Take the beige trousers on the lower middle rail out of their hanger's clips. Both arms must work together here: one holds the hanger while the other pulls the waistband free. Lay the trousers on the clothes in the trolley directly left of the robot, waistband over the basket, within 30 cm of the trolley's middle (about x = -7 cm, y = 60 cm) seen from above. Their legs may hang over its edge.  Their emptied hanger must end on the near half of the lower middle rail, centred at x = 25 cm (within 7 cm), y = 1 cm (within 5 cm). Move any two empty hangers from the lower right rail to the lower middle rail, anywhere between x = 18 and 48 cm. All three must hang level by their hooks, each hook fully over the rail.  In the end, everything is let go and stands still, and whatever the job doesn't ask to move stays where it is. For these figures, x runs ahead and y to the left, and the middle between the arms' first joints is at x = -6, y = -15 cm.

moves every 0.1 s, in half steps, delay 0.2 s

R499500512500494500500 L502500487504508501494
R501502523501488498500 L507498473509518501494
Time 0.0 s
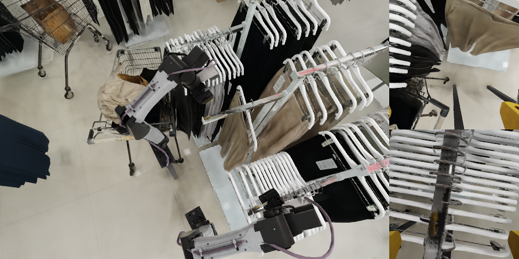C569 R572690248539589522550499414094 L506691370539589523552499414094

R501504537501480498493 L507496454518530503488
R503504548502474497493 L508490442526538501491
R503502558503468495492 L504488437529542501487
R502502564505464496495 L503490439530542502491
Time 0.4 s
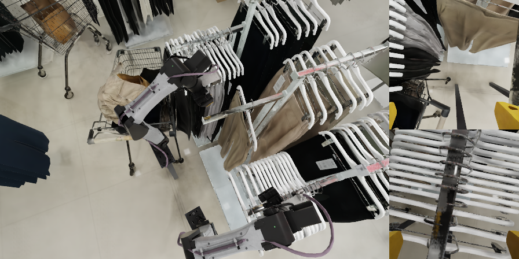C569 R572691250538589523553499415091 L507692366540589521545501411085

R499502568505462496493 L504492442531542504487
R501502569505462496495 L505494443531540504491
R500500570505460496492 L506494446531540504487
R501496572506460495494 L505494447532540503490
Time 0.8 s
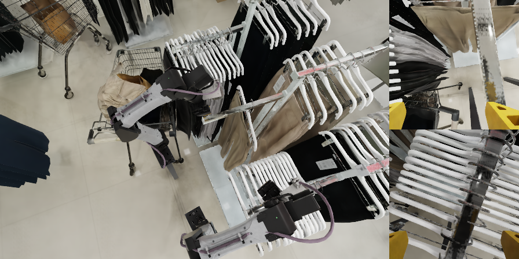C569 R573692260535589529566499425081 L510690352546586522518515403066

R501492572507460493493 L503500453534538504490
R503486573510460492495 L501504457534536507494
R502482574511460491492 L500514466535534509500
R503482577512460489494 L501520471536534511500
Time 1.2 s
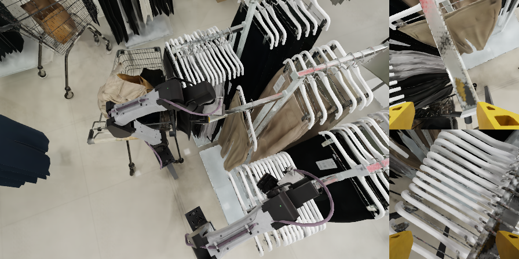C569 R573696269528590535579500438072 L512690341549584522493529405052

R499486579512458489493 L500524476538532512500
R496490580511458491495 L499524477538534512500
R495494581511460491494 L499524480538532512500
R494496583511460491500 L501524481538532512500
